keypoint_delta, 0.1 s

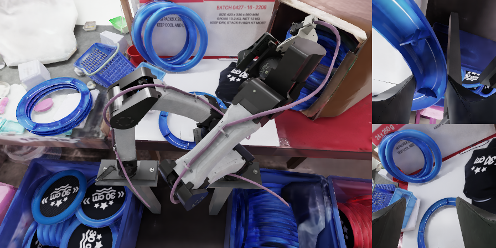R 169 390 458, -2 16 99, 84 54 -7, 65. L 28 733 365, 1 99 12, 16 11 -98, 38. Camera 762, -2 84 54, 100 3 0

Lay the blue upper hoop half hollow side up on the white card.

R500500500496498500504502500 L496509498483496537494504462
